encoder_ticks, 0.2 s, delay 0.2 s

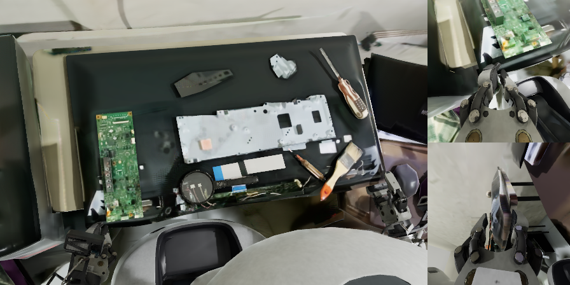R joints -113 -91 138 -69 25 -40 66, 187 -422 30, 99 8 -7, -7 -2 -100, 50. L joints 139 -78 -95 -100 92 -17 19, 162 267 8, 80 -28 -52, -33 -94 0, 0. Camera 177 179 911, 16 -20 -97, -14 -97 18
765,1007,3623,1262,2329,1591,2802,50,3633,1160,964,908,3090,1854,2265,0

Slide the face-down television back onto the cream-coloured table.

767,1001,3625,1251,2330,1588,2800,11,3620,1165,959,909,3082,1847,2258,0
